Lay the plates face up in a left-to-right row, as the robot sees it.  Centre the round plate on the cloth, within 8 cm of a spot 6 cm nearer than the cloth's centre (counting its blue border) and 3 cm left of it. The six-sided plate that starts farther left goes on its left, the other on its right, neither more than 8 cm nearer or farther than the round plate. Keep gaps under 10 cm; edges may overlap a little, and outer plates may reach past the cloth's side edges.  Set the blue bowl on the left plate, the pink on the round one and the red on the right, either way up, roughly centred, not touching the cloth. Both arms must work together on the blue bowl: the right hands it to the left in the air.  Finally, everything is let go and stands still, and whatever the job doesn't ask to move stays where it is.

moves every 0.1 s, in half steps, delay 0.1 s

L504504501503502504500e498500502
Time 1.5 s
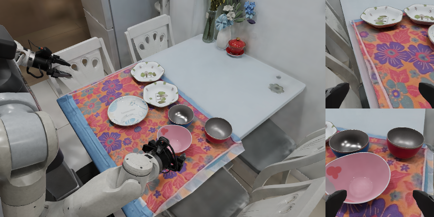C548 R507674355544558569584500446083e410663288 L378674474578558525530501405082e311651382

L517512504512510511500e495498511
L535522505523520519500e491496521
L551530505534530526500e488494532
L569532501544542530500e487492540
L585530490553552531500e484488547
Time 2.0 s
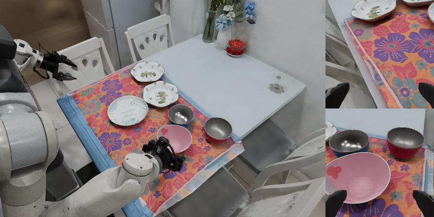C548 R507674355544558569584500446083e410663288 L387680476571566525507529404082e309650388

L597524475558560528500e485484551
L605522453558568524500e485482553
L607520429557574520500e487480554
L604518407554578515500e489480552
L593520384546580512500e491478550
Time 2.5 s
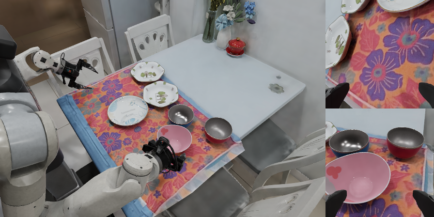C548 R507674355544558569584500446083e410663288 L413686463570569518448567447082e305645401

L574522375538576509500e492478547
L552520376531570504500e493480539
L531518387523560503500e494482529
L516516409514544502500e497486523
L509510444508526501500e498492514
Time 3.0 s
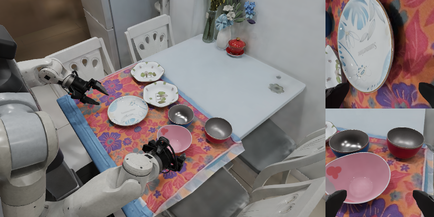C548 R507674355544558569584500446083e410663288 L425691435571570496430571503082e304641410

L501504476502510502500e499496506
L501500494
hold
hold
hold
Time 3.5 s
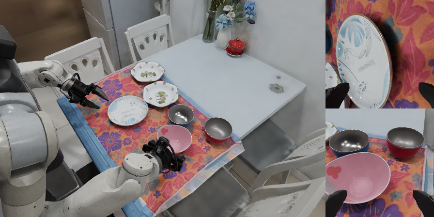C548 R507674355544558569584500446083e410663288 L425692432570571494430571506082e304640412

hold
L504510499500500500460
L506518501500500500460
L508522503500500500460
L510522503500500500475
L514522500500500500487
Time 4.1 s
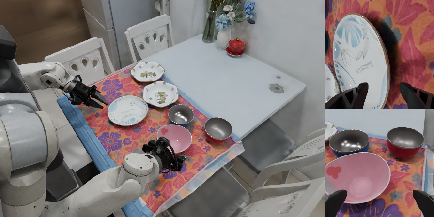C548 R507674355544558569584500446083e410663288 L427695432570571493430571507029e306642412

L514522500
L516520500
L516520500
L518518500
L516518502
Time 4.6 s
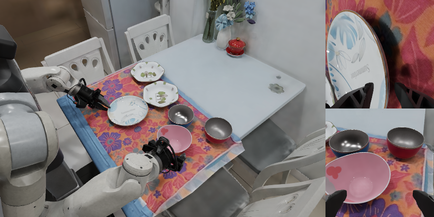C548 R507674355544558569584500446083e410663288 L431700431570571493430571507025e309646413

L510512503
L506508501
L506506499
L502508500500500500474
L498508502500500500474
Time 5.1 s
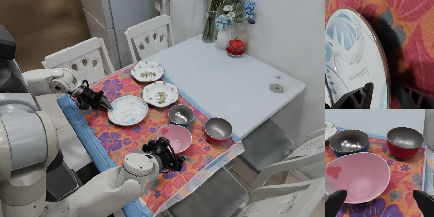C548 R507674355544558569584500446083e410663288 L433702431570571493430571507013e311648413

L498506502500500500487
L500502500500500498495
L500490500500500500495
L500480500500500500495
L502470502
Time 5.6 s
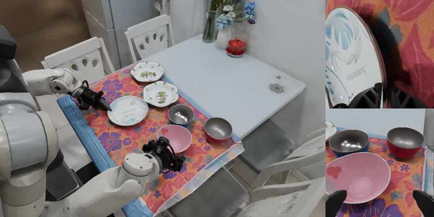C548 R507674355544558569584500446083e410663288 L432702431570571493429570506006e311648413

L504466501
L506464501
L506464499
L504478499
L504488501
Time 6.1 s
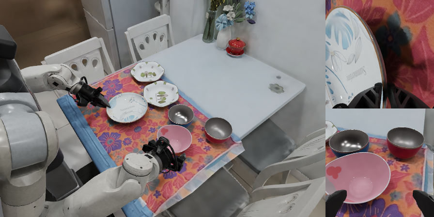C548 R507674355544558569584500446083e410663288 L432696431570571493429570507006e310647414

L504492501
L504492501
L504492501
L504492501
L504492501
L504494499
L502496500
hold
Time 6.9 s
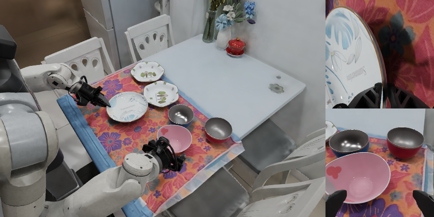C548 R507674355544558569584500446083e410663288 L433696431570571493430571507006e310646415

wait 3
L502500488500508500495
L503500477500518500495
L502504471500522502495
L501510476500522502495
L501518480498522502495
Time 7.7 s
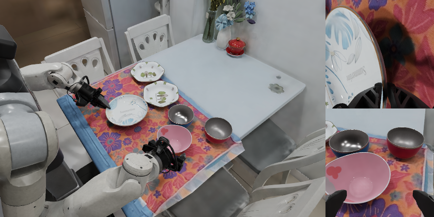C548 R507674355544558569584500446083e410663288 L433696426569571483431571517006e311646418

L500524488498522502495
L499530496500514502495
L500532502500506502495
L498526500
L500520500
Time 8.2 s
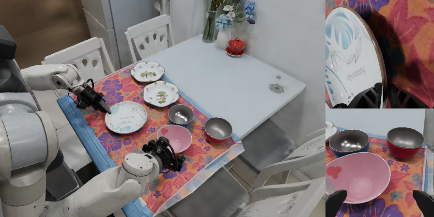C548 R507674355544558569584500446083e410663288 L433702424566572476433570525006e314646421

L500512500500500500520
L500508500498500500520
L500504500500500502515
L498504500
L492498501
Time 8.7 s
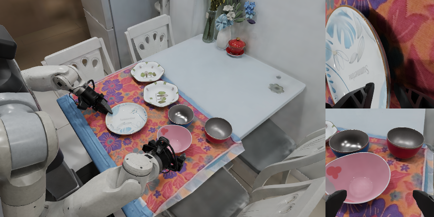C548 R507674355544558569584500446083e410663288 L434702424566571475433570525024e314646421

L484492504
L479490509
L477488507
L478486505
L482486504
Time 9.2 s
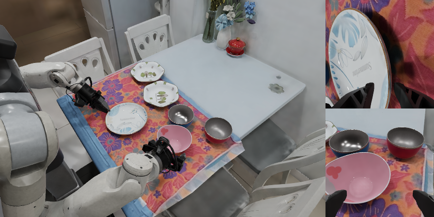C548 R507674355544558569584500446083e410663288 L431697426566571475434571524024e311643421

L488484504
L490482503
L492482501
L494484501
L496494501
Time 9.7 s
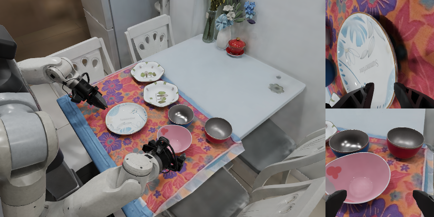C548 R507674355544558569584500446083e410663288 L429691426566571475434571524024e309640423

L496504503
L496508503
L496508501
L494508501
L494508501
L494508501
L496506503
L496506503
L496506503
L496508503
L496508503
L496506501
L496506501
L503508520500494502500e504506499
L520512570500480500500e518520502
L542514632499460496500e539538505
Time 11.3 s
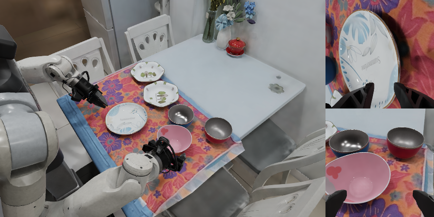C548 R507674355544558569584500446083e410663288 L431691429567571478433571522024e311641423

L555514678497446494500e560550510
L557510698493438493500e579554516
L557504696487438492500e592550520
L554500672481444491500e598540525
L549498641481452493500e592528526
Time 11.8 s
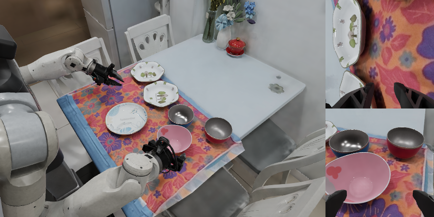C548 R507674355544558569584500446083e410663288 L445691474576565509437576485024e327652426

L540500600483464494500e575516520
L526504555487480496500e548508512
L507510521494492501500e521502505
L498510502
L498508498
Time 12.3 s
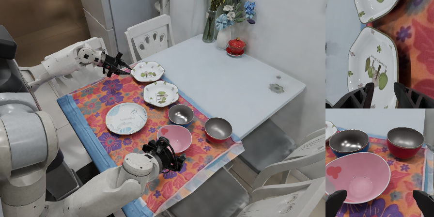C548 R507674355544558569584500446083e410663288 L453689492576562519446576464024e341656430

L500508498
L500508498
L498508498
L498508498
L498508498
L498508498
L498508498
L498506498
L498504500
hold
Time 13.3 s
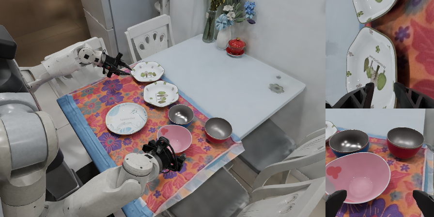C548 R507674355544558569584500446083e410663288 L452690492575563519446576464024e342656430

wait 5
L502512502
L506522501
L508526501
L510524503
L513524506
L515524504
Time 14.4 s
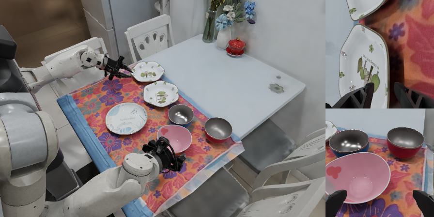C548 R507674355544558569584500446083e410663288 L455696492575563519445576464024e344657430

L517520506
L519518505
L521516507
L521518505
L517514504
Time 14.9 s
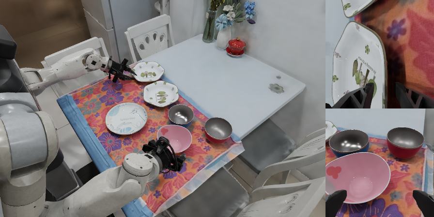C548 R507674355544558569584500446083e410663288 L459701494575563519445576464024e349657430

L512510502
L506506501500500498475
L502504500500500498475
L500504500500500500488
L500502498
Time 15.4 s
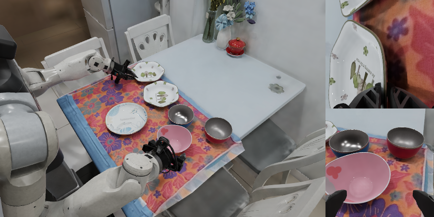C548 R507674355544558569584500446083e410663288 L461703494575563519446576464005e351658431

L500490498
L500480498
L500470500
L503460506
L505456505
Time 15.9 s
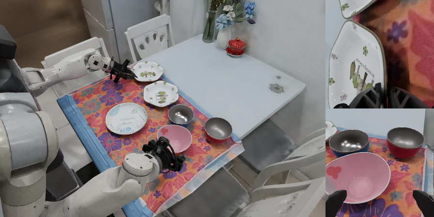C548 R507674355544558569584500446083e410663288 L460700493574564518444575463005e350657431

L505458503
L505456505
L505458505
L505458505
L506460503
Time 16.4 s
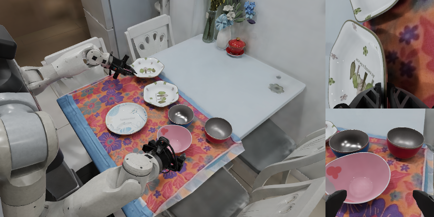C548 R507674355544558569584500446083e410663288 L460693493574564518444574463005e350657432

L505470503
L505480503
L503486504
L503488504
L503488504
L503488504
L503488504
L503488504
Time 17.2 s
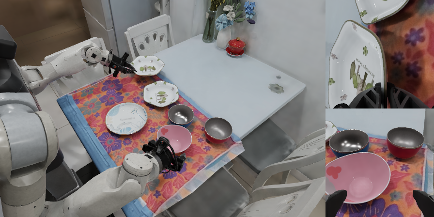C548 R507674355544558569584500446083e410663288 L460691494575564519445575463005e349656432

L505490503
L502494502
L502496502
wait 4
L497500496e497502496
L490508485498502498496e488506487
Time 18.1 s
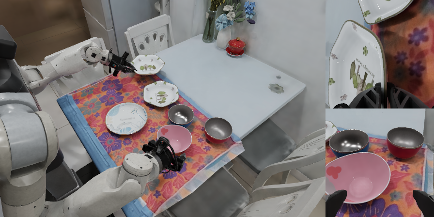C548 R507674355544558569584500446083e410663288 L460690494575563519446576464005e349656432

L478518469497504496496e476514473
L464526455495506495496e462518459
L450530444495506495496e451518448
L437530440495506495496e441516439
L426528433495506495496e434512428
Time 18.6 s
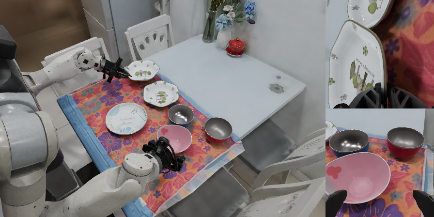C548 R507674355544558569584500446083e410663288 L450696483579560513447577463005e338659421

L414522433497504496496e427504423
L404516432500504498496e420494418
L398510433500506498496e420482418
L396504435502506502496e422472420
L399496437505506503496e425462421
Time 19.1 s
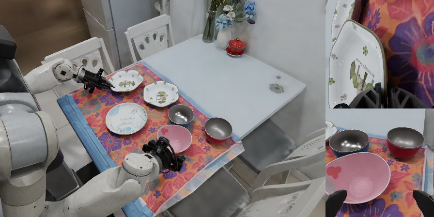C548 R507674355544558569584500446083e410663288 L425700467580559509447577465005e320657402

L405490440505506505496e432456429
L412488447505506505496e441452435
L425484452505506505496e450452446
L440486460503506508496e462458457
L457490467503506506496e474468469
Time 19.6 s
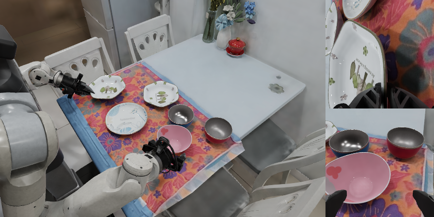C548 R507674355544558569584500446083e410663288 L406697455578562508442576471005e307648388

L475492479e483478482
L491498491e493490493
hold
hold
hold
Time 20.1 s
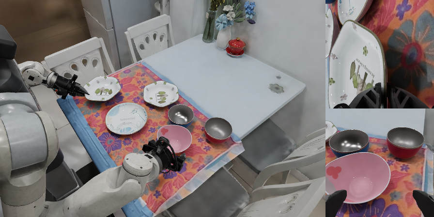C548 R507674355544558569584500446083e410663288 L401696452577563507440575473005e304644384

hold
L500512498
L500522498
L498532498
L498532498
L498528498
L498522500
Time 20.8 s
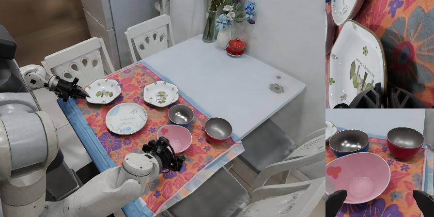C548 R507674355544558569584500446083e410663288 L402701452577563507440576473005e305645384

L498512500500500502521e495496507
L498506498500500502521e491492507
L498504498500500502515
L500504498
L492498497
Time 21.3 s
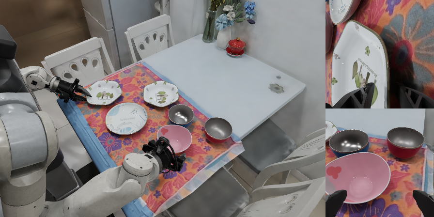C548 R507674355544558569584500446083e410663288 L402702452577563508441576473024e304644385

L483492494
L477488493
L477486491
L475486491
L479492495e482476500
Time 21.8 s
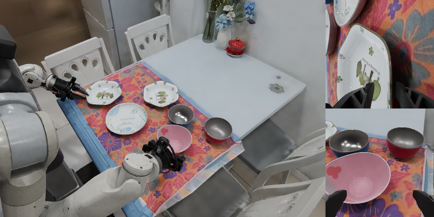C548 R507674355544558569584500446083e410663288 L398697451578563508441576474024e302641383

L488488498e483478506
L492480497
L492476497
L492486499
L494488499
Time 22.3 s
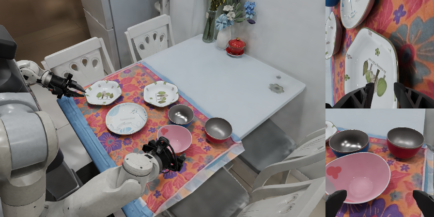C548 R507674355544558569584500446083e410663288 L397692450578563508441576474024e299637383

L494488499
L494494499
L494502499
L494506499
L494506501
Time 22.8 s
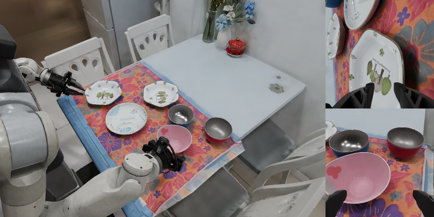C548 R507674355544558569584500446083e410663288 L397689450578563507441576474024e298636383

L494506501
L494506501
L494506501
L494506501
L496506499
L496504499
L498504500
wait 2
R496498515495492497500e511500492
R483498551484470486500e541496476
R463502586470442472500e577488457
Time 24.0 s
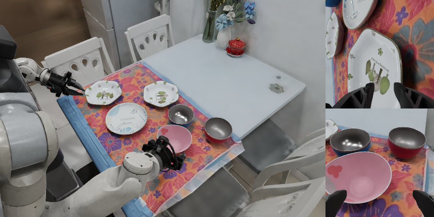C548 R506673359541560569588494453083e415661285 L397690450577563508440576473024e298636383

R442518595459426467500e598478448
R431538574453424468500e602470450
R437548545456436474500e587466460
R458538520472458484500e557474474
R481518507489482493500e523488489
